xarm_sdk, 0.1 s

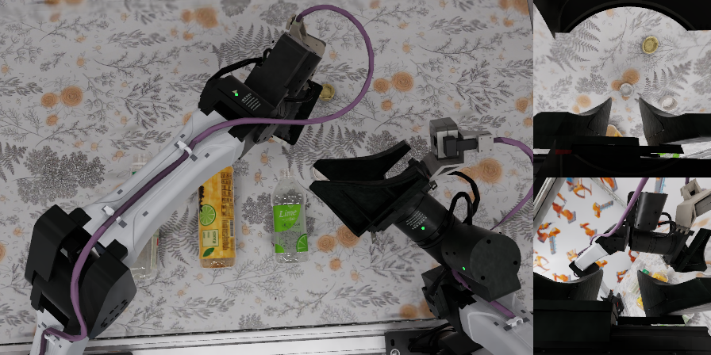R 265 -100 248, 64 73 24, 52 -19 -83, 68. L 406 -55 61, 41 -27 -87, -52 -85 1, 56. Camera 166 -17 777, 18 -2 -98, -7 -100 1
right.set_servo_cartesian([264.7, -100.4, 248.2, -73.9, -30.1, -49.6])
right.set_gripper_position(616)
left.set_servo_cartesian([405.7, -55.2, 61.1, 179.3, -29.5, -31.3])
left.set_gripper_position(501)

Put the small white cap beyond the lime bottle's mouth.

right.set_servo_cartesian([258.1, -101.4, 259.9, -70.7, -31.5, -50.8])
right.set_gripper_position(609)
left.set_servo_cartesian([407.3, -60.6, 61.5, 179.3, -30.4, -31.7])
left.set_gripper_position(498)
